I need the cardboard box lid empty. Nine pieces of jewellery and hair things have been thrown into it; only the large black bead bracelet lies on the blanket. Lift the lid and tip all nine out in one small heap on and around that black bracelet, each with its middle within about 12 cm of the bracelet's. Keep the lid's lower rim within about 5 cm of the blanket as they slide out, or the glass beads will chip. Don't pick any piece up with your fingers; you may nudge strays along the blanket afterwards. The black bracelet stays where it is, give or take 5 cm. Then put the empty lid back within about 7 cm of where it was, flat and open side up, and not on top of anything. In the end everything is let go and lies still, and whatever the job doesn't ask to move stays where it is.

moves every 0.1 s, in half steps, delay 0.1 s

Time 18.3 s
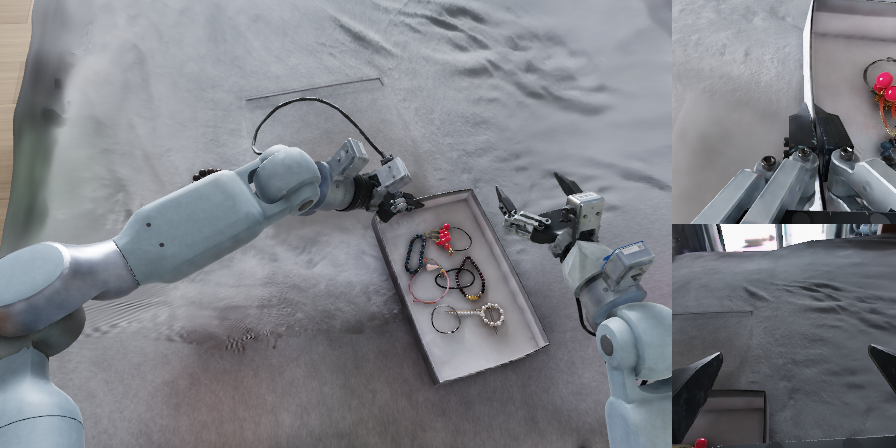C565 R582674353474527593596500527102e614685199 L550704356579559518531487406002e417648289

L502464502
L500478502
L502484502e497486503
L500490502
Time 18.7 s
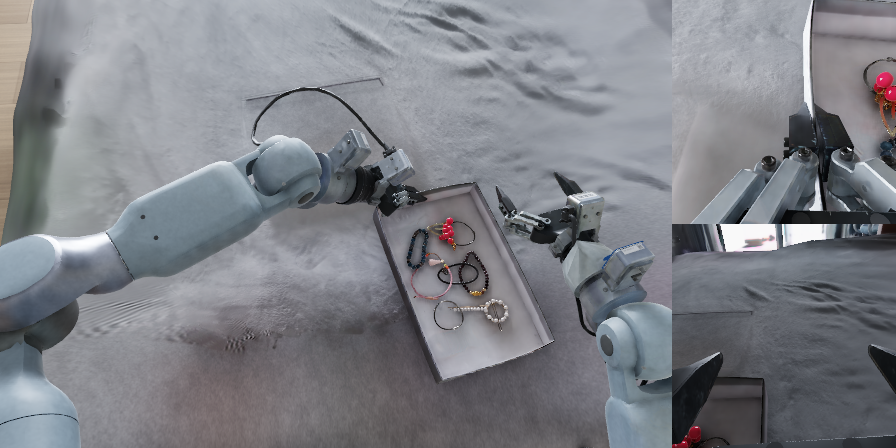C565 R582674353474527593596500527102e614685199 L550700355579559518531487406002e417645290

L500492502
L502492502
L502490502
L502492502
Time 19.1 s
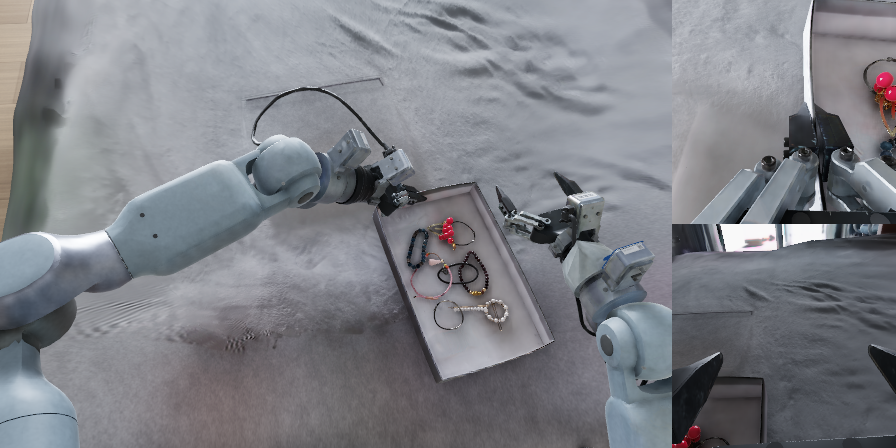C565 R582674353474527593596500527102e614685199 L550700355579559518531487406002e416644290

L500494502
hold
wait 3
L491486498506500501498
L483472496511500502498
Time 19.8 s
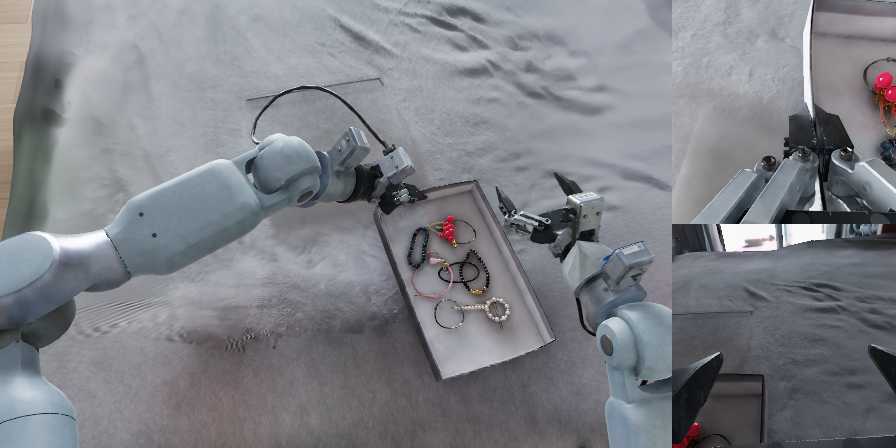C565 R582674353474527593596500527102e614685199 L549699356579559519531488406002e413642289

L439454493513502505498
L402446491515504505498e412452464
L371450500517502504498
L365462502515504505498
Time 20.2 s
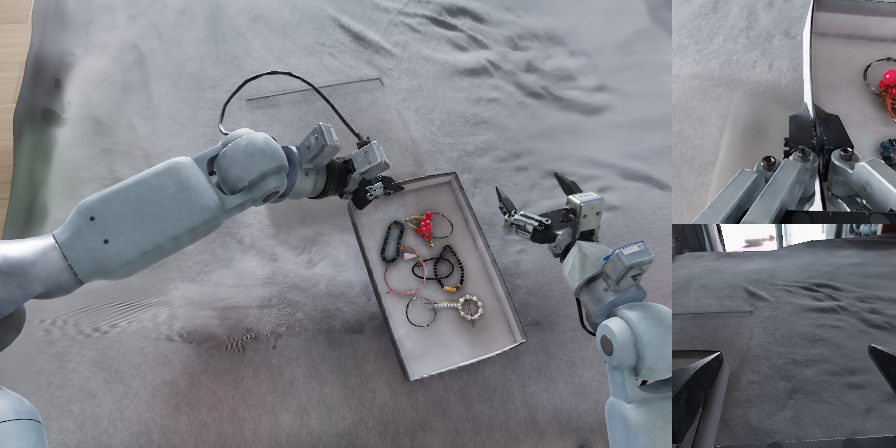C565 R582674353474527593596500527102e614685199 L528688356577558525530501405002e399635282

L363468510513504503498
L364468522513502503498
L364468534513502505498
L366464544515502505498e455496453
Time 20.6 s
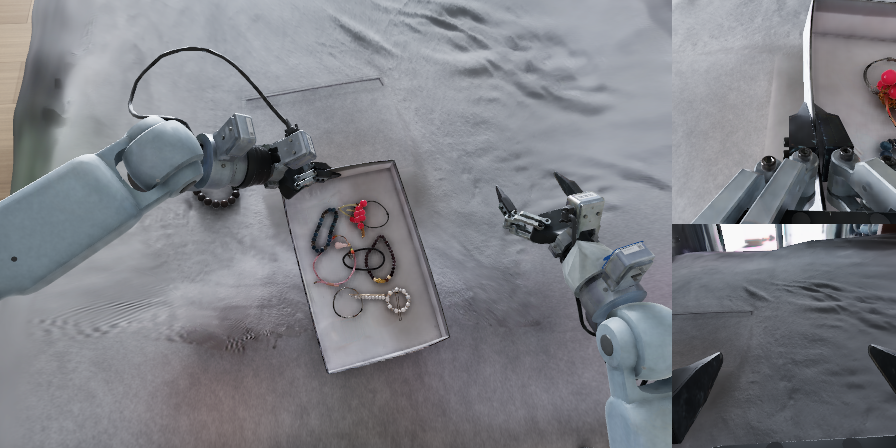C565 R582674353474527593596500527102e614685199 L504682359577558527526509404002e386630272

L366462563517500504498e467506462
L370462570517500502498
L380464576517500502498
L383462582517498504498
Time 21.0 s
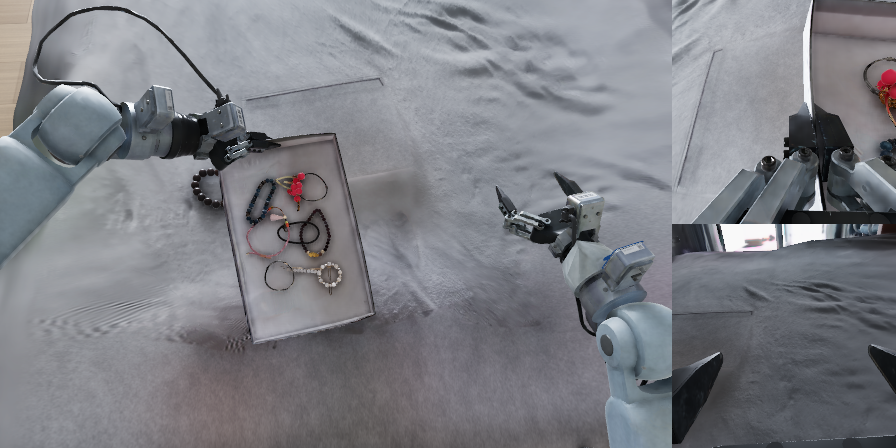C565 R582674353474527593596500527102e614685199 L480674370577556532523522405002e381629266

L394462583519498504498
L401462581519500504498e514506517
L415466576517500504498e520508524
L423464577517498502498
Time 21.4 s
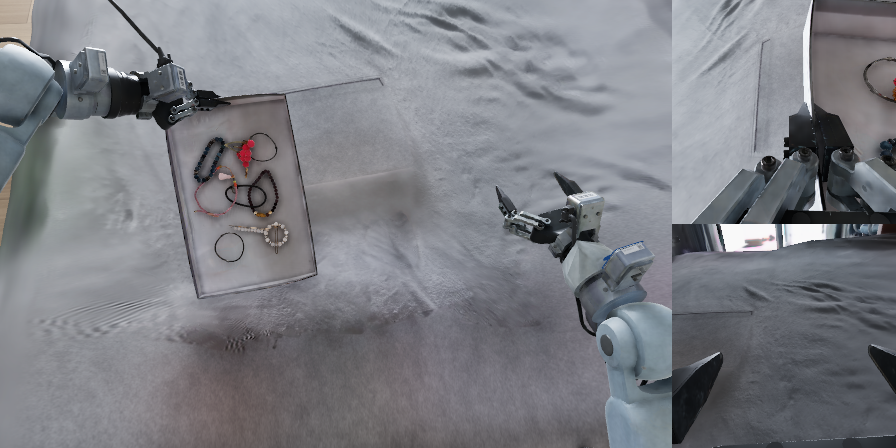C565 R582674353474527593596500527102e614685199 L461666385576553538521536409002e382628269

L431468569517498504498
L437462565519496504498
L449460556517498504498
L460460550517498504498
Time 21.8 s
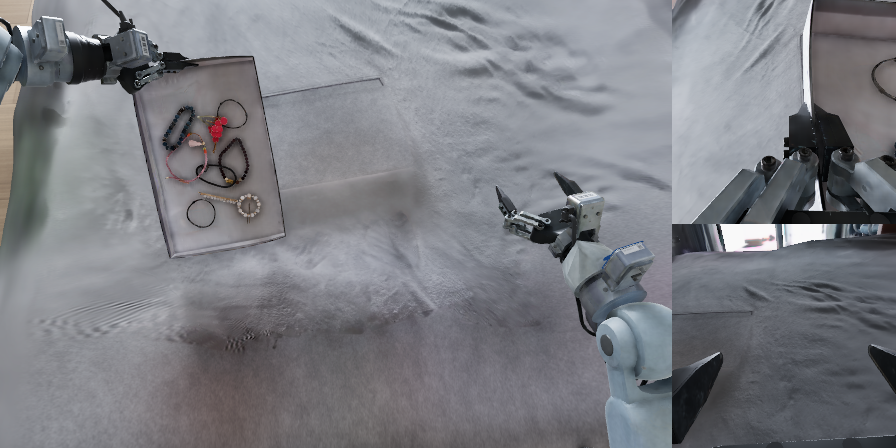C565 R582674353474527593596500527102e614685199 L449659397574550544519548414002e386627273

L473458543519498504498
L479460535519498504498
L489460525517498504498
L494460520517498504498
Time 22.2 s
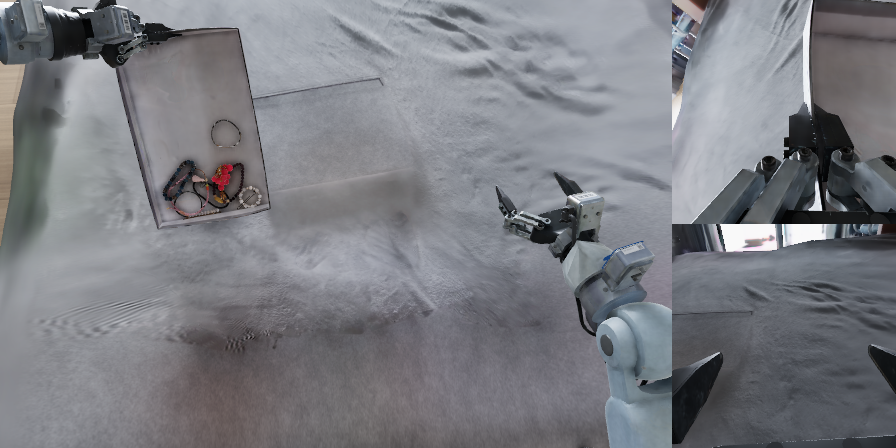C565 R582674353474527593596500527102e614685199 L445651404573546551518560422002e388625275

L497462513519500504498e492508494
L496464509521500503498e490512490
L501464504523500503498
L502466498526500506498
